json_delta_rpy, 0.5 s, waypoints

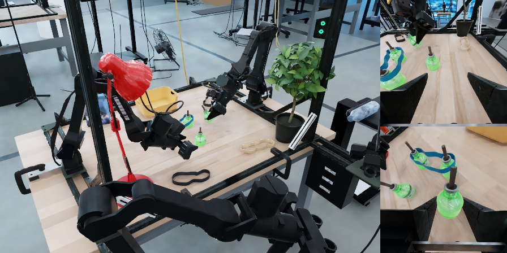R -11 -165 47, 19 62 -76, 79 -55 -26, 46. L -157 41 66, 1 -89 -45, -100 -2 0, 79. Camera -1011 598 784, 71 -46 -53, -55 -83 -1

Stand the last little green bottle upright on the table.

{"right": {"position": {"x": -26.6, "y": 10.5, "z": 0.0}, "rotation": {"roll": 10.9, "pitch": -16.7, "yaw": 7.6}, "grip": 0.45}, "left": {"position": {"x": -22.2, "y": 20.8, "z": 5.0}, "rotation": {"roll": 6.1, "pitch": 1.2, "yaw": -7.5}}}
